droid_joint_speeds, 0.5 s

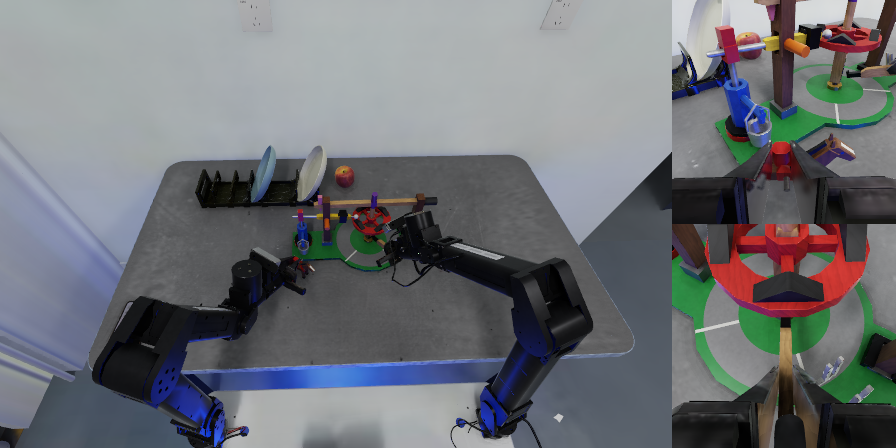R joints 20 100 61 -9 -7 -8, 421 -128 71, 56 33 -76, 50 -87 0, 10. L joints -17 91 26 45 15 7, 373 134 92, 78 -52 -34, -56 -83 -1, 14. Camera -106 49 832, 63 -3 -78, -4 -100 1

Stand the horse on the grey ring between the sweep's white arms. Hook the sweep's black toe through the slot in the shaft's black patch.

[0.00, 0.01, 0.02, 0.01, 0.00, -0.02, 1.00, 0.00, 0.00, 0.00, 0.00, 0.00, 0.00, 1.00]
